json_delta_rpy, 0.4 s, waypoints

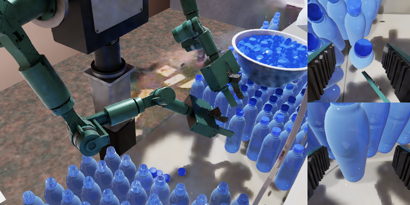R 459 96 143, 67 56 -49, 64 -77 0, 70. L 458 145 239, 63 -3 -78, -4 -100 0, 50. Base. Camera 697 -692 873, -46 64 -62, 81 58 0

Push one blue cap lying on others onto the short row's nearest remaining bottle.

{"right": {"position": {"x": -9.0, "y": -12.9, "z": 10.7}, "rotation": {"roll": -1.9, "pitch": 2.4, "yaw": -1.3}, "grip": 0.77}, "left": {"position": {"x": -9.5, "y": 0.8, "z": 11.0}}, "base": {"forward": -0.1, "left": 0.1, "turn_left": 0.0}}
